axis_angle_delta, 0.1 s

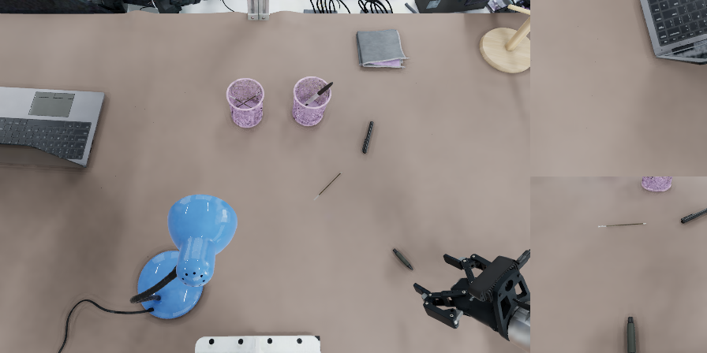R 243 -357 71, 50 40 -77, 62 -79 0, 88. L 415 810 227, 0 9 -100, -33 -94 -8, 87. Camera 188 -15 796, 34 -1 -94, -1 -100 1

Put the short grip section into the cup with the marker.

right position: 0.7 0.5 -1.7; rotation: 0.21 -0.98 -0.01 0.1; gripper: 4.6
left gripper: 8.8
